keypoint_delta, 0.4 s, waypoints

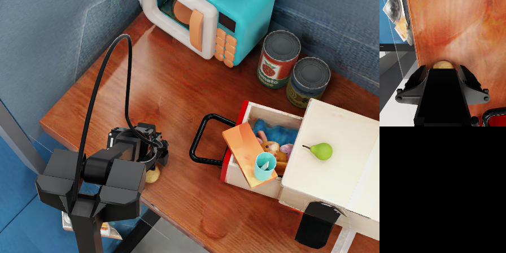R -73 899 313, 0 100 1, 63 -1 77, 53. Camera 915, 0 91 41, 100 0 0

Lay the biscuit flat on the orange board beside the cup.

R500505500509500511490500486
